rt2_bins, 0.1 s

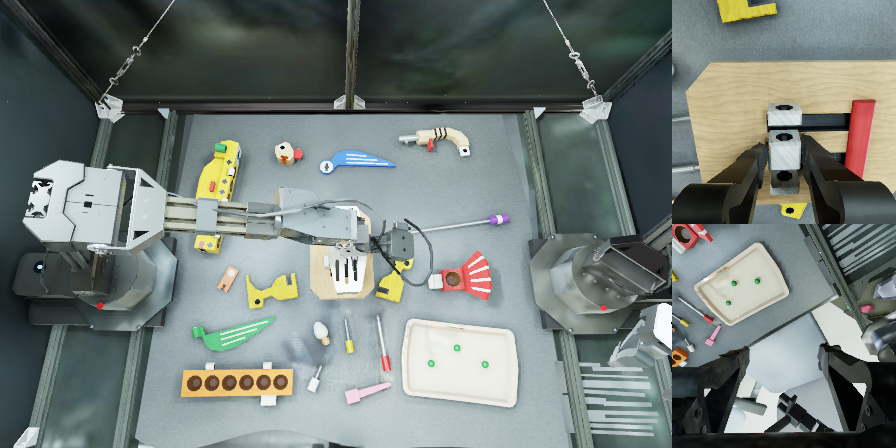R -167 -343 317, -23 18 -95, -58 -81 -1, 60. L 28 21 83, 1 -3 -100, 100 4 1, 22. Camera -146 29 828, 32 1 -95, 1 -100 0

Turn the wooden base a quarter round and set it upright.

0 128 128 128 128 128 128 0 128 128 125 128 128 126 255
